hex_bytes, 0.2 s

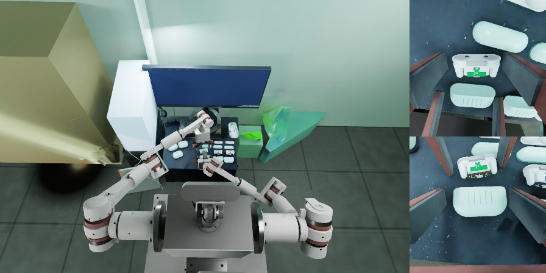R 12 1325 648, -5 76 64, 100 0 8, 73. L 6 1329 699, 4 99 -13, 97 0 25, 65. Camera 1339, 1 86 51, 100 -1 0

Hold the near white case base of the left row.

7F87FA7F480080080012B8008008008008008002A5
